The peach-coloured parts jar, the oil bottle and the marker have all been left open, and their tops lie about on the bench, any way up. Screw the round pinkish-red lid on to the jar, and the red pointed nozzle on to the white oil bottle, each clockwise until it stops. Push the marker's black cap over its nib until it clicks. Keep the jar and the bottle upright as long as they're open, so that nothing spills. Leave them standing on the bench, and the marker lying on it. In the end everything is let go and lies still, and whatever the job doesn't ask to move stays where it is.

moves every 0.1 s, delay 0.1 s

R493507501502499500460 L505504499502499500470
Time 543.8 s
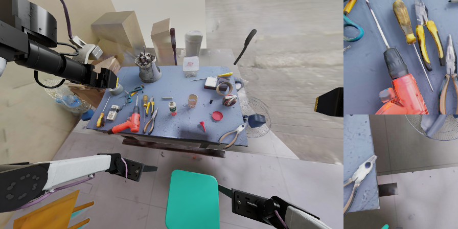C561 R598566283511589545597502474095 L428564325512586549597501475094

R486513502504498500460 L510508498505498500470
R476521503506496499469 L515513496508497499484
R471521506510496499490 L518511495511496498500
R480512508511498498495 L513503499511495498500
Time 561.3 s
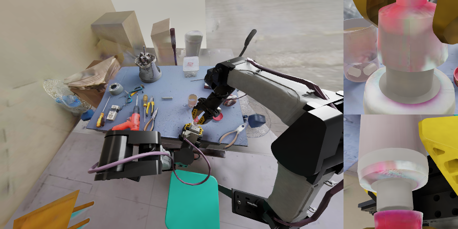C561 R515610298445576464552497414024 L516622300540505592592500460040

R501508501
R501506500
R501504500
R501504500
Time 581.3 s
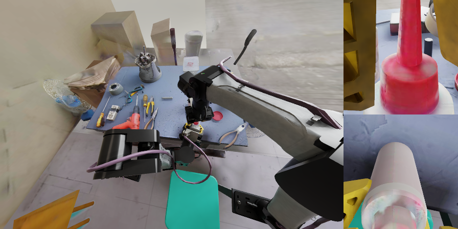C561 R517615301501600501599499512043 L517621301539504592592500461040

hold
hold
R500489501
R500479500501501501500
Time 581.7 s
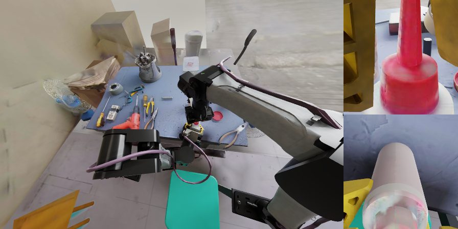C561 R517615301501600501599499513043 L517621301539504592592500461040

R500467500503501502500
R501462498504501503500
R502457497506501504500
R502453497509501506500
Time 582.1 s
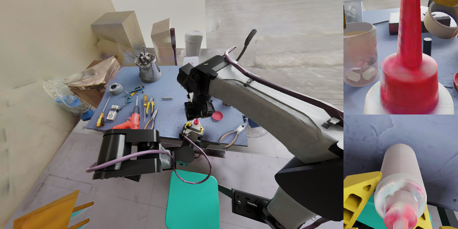C561 R516608302499600503599500513043 L517621301539504592592500460040

R503467504510501505500
R503483512511501504500
R503503525513502503500
R503518534515502503500
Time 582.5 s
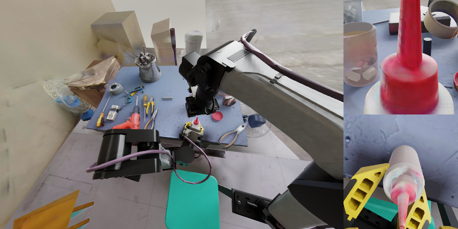C561 R516599302495599511599504513043 L517621301539504592592500460040

R504514531513503502500
R506510537517503503500
R507509542521504503500
R509514541521504503500
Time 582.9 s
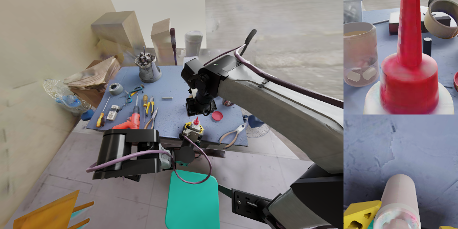C561 R516606308494598517599504513043 L517621301539504592592500460040

R513515544524505502500 L499498500
R514511548527505503500 L499497500
R513506546527505503500 L499497500
R517503547529506503500 L499495500
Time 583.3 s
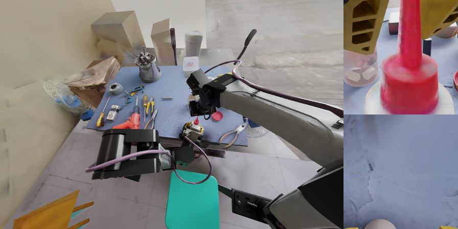C561 R521618316495595531599502510043 L517621301540505592592500460040

R521503546531507503500 L499493501
R519498539528506503500 L499492501
R524495537530507502500 L499490501
R527492536533508502500 L500488500
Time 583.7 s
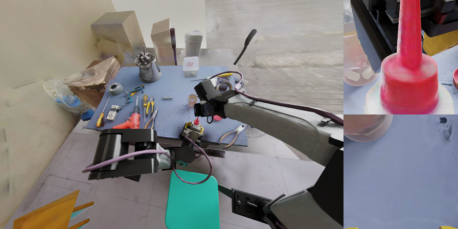C561 R528627324496588547600501506043 L517621301540506591591502459040

R522487530528507502500 L500488501501499497490
R526485527529509502500 L498481502501499496490
R528481525532509502500 L497473504501499495490
R533483516531510501500 L489471515501499495490
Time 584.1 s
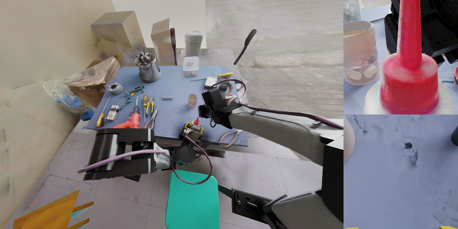C561 R535631327499578563600500502043 L516620301541508591591505459040

R535480513529510501500 L483472528501498494490
R523472517525508502500 L484481526501498495490
R512467519521506503500 L485487529502499496490
R505467518517504503500 L487488530502501495490
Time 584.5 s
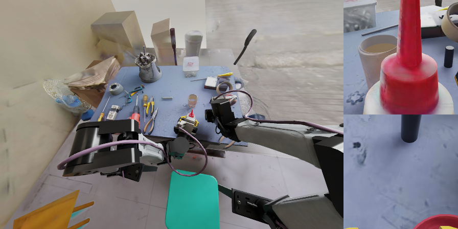C561 R544634327504568574600499495043 L510616308538508592592504462040

R503473513513504502500 L487486534503502494490
R504478509510504502500 L485482540504501492490
R505481507509503501500 L489478540505502491490
R504484506507503502500 L492478538505503491490
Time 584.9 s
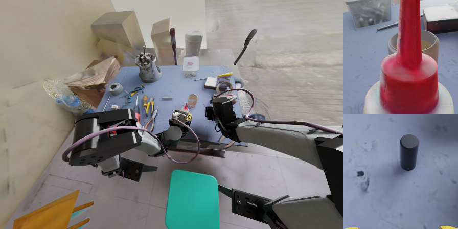C561 R544630330505562579600500494043 L503619320537511592593506462040

R503490504505502501500 L493479539505503492490
R502496502 L495480541506503492490
L497479542506503492490
R501502499 L501479544507503493490
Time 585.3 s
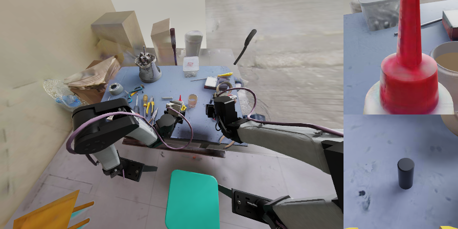C561 R545626331505557582600502492043 L498619331537512592593504463040

R501502499 L503482544507504494490
L504485544506504495490
L505488545506503496490
L505488546506503497490
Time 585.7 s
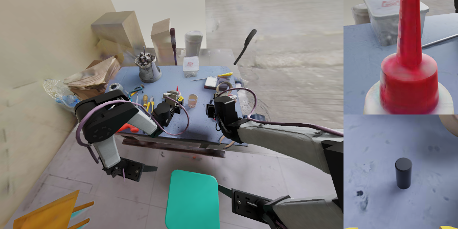C561 R545626331506557582600501492043 L495617347537510592593501463040

L506488546506503497490
L507488546505503497490
L508488546505502497490
L509489544506502498490
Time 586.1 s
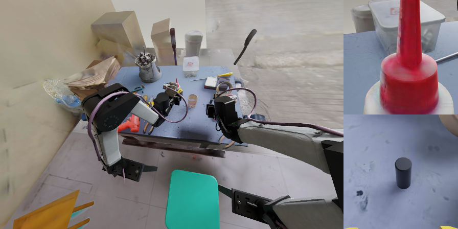C561 R545626331506557582600501492043 L494617359538510592593500462040

L509491543506502498490
L508493540505501498490
L507492533505501498490
L507491528506501498490
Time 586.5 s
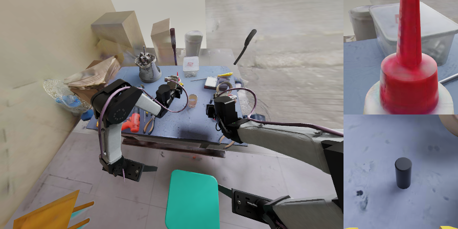C561 R545626331506557582600501492043 L496618372539510592592500461040

L507491524506501498490
L507491523507500498490
L505490518507500498490
L503490515507500498490
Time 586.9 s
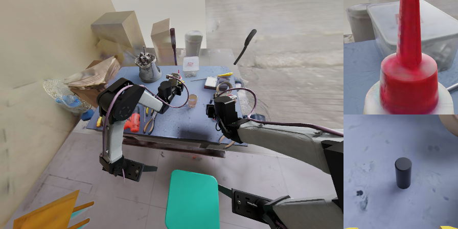C561 R545626331506557582600501492043 L498620379539511591592500460040

L503490513507500497490
L503491513507499497490
L503491512507499497490
L501494510507499497490
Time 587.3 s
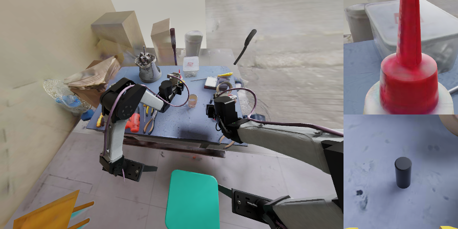C561 R545626331506557582600501492043 L499621381540511591592500460040

L500497508507499498490
L500498508507499498490
L499498507506499498490
L499497507505499498490
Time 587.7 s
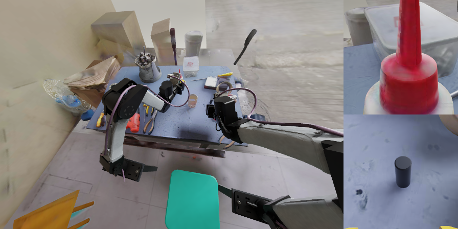C561 R545626331506557582600501492043 L499621382540509591592500460040

L499497506504499499490
L499497506504499499490
L499497506504499499490
L499497505504499499490
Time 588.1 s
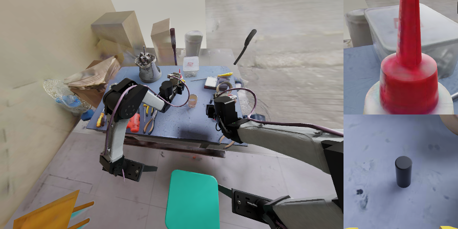C561 R545626331506557582600501492043 L499621383540507591592499460040

L498497504503499499490
L498497502
L499498501
L499498501
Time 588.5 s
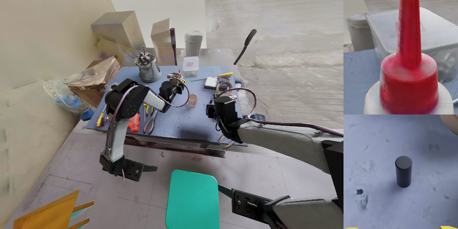C561 R545626331506557582600501492043 L499621383540505592592500460040

L500498501
L500498501
L500498501
L500498500
L500498500
L500498500
L500498500
L500498500
R498500502500506500500 L500498500501500500525
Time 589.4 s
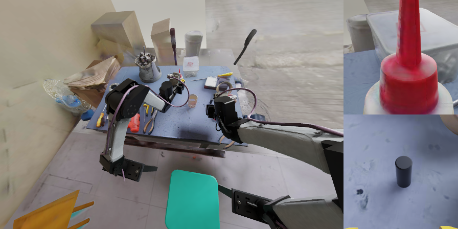C561 R545626331506557582600501492043 L499621384540505592592500460040

R495500503500512501500 L500498500501500500525
R495499505500517500500 L497496493500500500518
R492499507501519500500 L494494485
R496502505500520499500 L489492475498499499500
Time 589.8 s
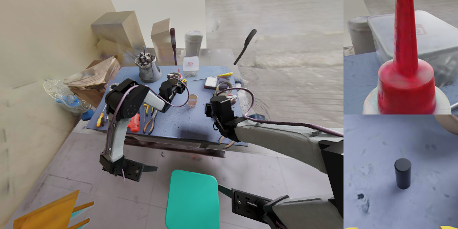C561 R544625332512557581599503483043 L499621383540504592592500460064

R500505503499520498500 L487485469497497498500
R503505501499515498500 L487475472494492493472
R504504500499510497500 L490472476491488489472
R504504499499506497500 L491481481486486487485
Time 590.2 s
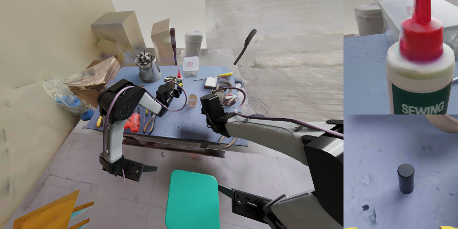C561 R543625333523557579595504469043 L494620376535509593593498465044

R502503501500504497500 L489495484481484487500
R500502502500503498500 L487508487477482488500
R499501503500502498500 L486513488475482489500
R498502502 L487512488476482489500
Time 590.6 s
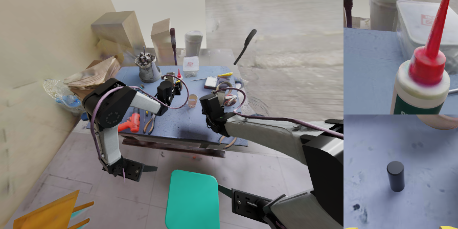C561 R544626332526558577594503466043 L492615373526515595596483477037

L489506490477482488500
L489503489478481488500
L489503488477481488500
L488505486477481489500
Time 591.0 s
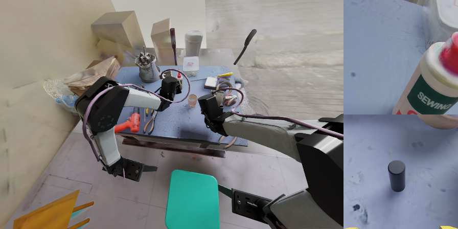C561 R543627333527558577594501465043 L490618372513533593595470498037

L487507485477481490500
L486507483476481490500
L486507482476481490500
L485506481476481490500
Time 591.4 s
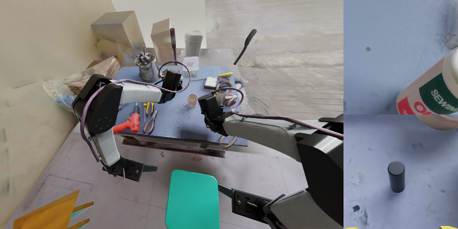C561 R543626333528557577594501465043 L488619372502552585588459523037

L485508480476481490500
L485511478475482491500
L483515479474482491500
L482520478473482492500
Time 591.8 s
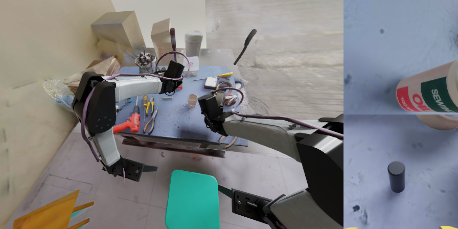C561 R543626333528557577594501465043 L487616371497565576577453544037

L482524476471482493500
L483526474471482493500
L484523473471482493500
L484521473471482492500
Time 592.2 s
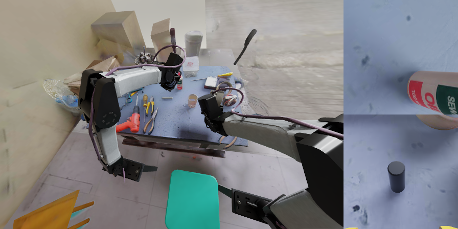C561 R543626333528557577594501465043 L485617370495579561562455564037

L484519473471482492500
L484518472471482492500
L485518470471483492500
L486517469470483492500
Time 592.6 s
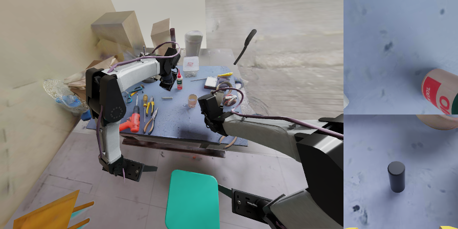C561 R543626333528557577594501465043 L482619369498590544545462581037

L487516469470483492500
L487515469470483492500
L487514468470483492500
L487513467470483493500
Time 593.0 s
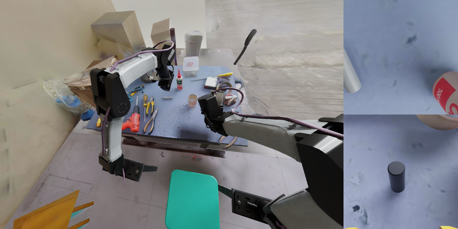C561 R543626333528557577594501465043 L481620368503596529530472591037

L489512467470483493500
L491510469475488496500
L493509470480492499500
L495507471485496501500
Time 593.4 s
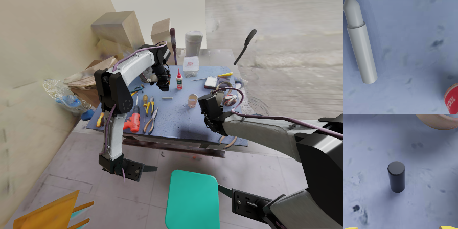C561 R543626333528557577594501465043 L478622366512599511513488598037

L496506474488497502500
L496506477489498503500
L495506478490498503500
L494505480491499504500
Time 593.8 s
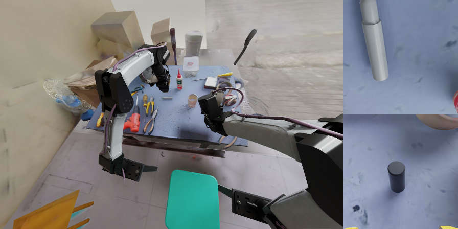C561 R543626333528557577594501465043 L478623364512599507511492599037

L494505484493499503500
L496503488495500502500
L498502493497500501500
L500499498
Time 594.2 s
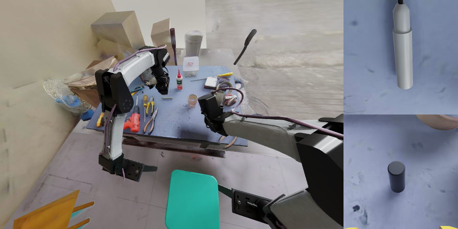C561 R543626333528557577594501465043 L476624360510600500509499600037

L501498500
L501498501
L501498501
L501498501
L501498501
L501498501
L501498502
L501498502
L501497502
R502505507 L500507502
R505510514 L500516502501499500500
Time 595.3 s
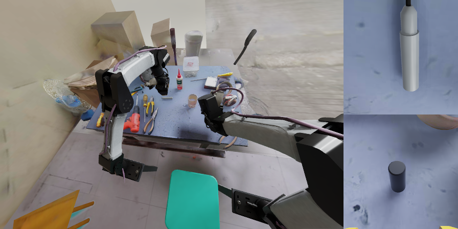C561 R543627333527558577594501465043 L476625360510600499509500600037

R507517522 L499528502
R509518525 L500529505502498499500
R509514523 L501524507503498499500
R506509521 L503520509504498498500
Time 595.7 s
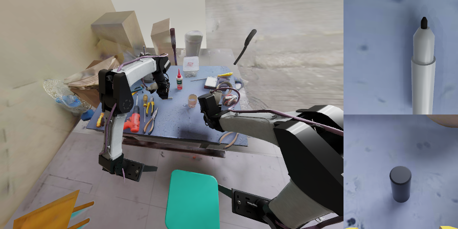C561 R544633338528559576594501465043 L475634358508600496509503600037

R505506518 L503518509504498499500
R505505516 L503518507502498499500
R506505513 L503517506
R505503509 L502514504
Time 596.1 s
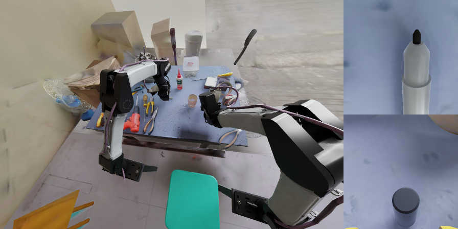C561 R545636343527558577594502465043 L476638359510600499508500600037

R504503508 L500514501
R504503508 L499514499
R505504509 L499513498
R506505509 L499513498
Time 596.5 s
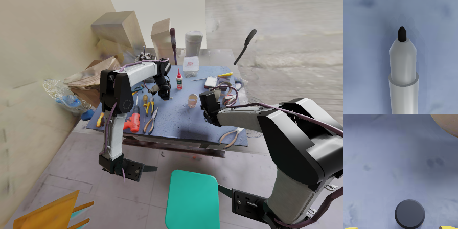C561 R546637346527558577594502466043 L477639361511599502507498600037

R507504508 L499512498
R506502506 L499509498
R504501504 L499504499
R503500503
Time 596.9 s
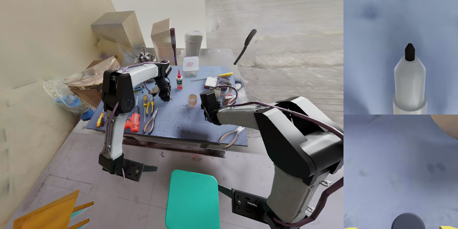C561 R546639347527558577594502466043 L476642360510600499507500600037

R503500502
R503500502
R503500502
R503501501
R503500501
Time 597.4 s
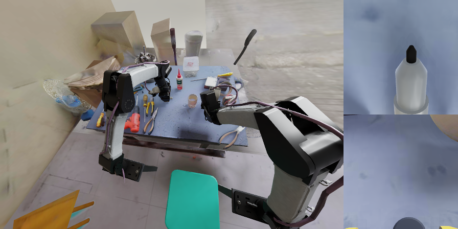C561 R547639348527558577594502466043 L476642360510600499507500600037

hold
hold
hold
hold
R500500500501500500460 L500499500501500500464
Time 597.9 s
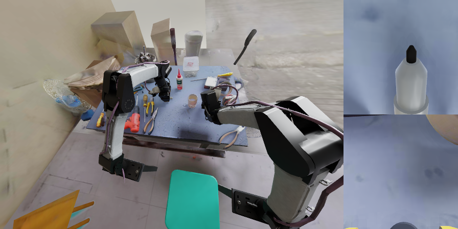C561 R547639348527558577594502466043 L476642360510600499507500600037

R500500500501500500460 L500499500501500500464
R500501499500500500477 L500499500500500500485
R500502498500500499485 L500498500500500500487
R500502498499500499485 L500498500500500500487
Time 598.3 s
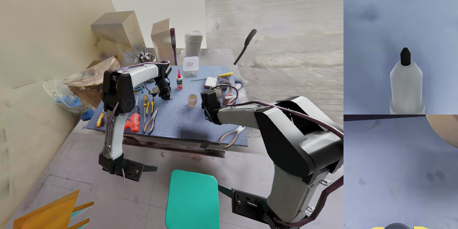C561 R547638349527557578594502466015 L477642360510599499507500600014

R501502498499500499485 L500498500500500500487
R501503498
R501502498
R501503498
R501502498
R501502498
R501502498
R501502498
R501502498
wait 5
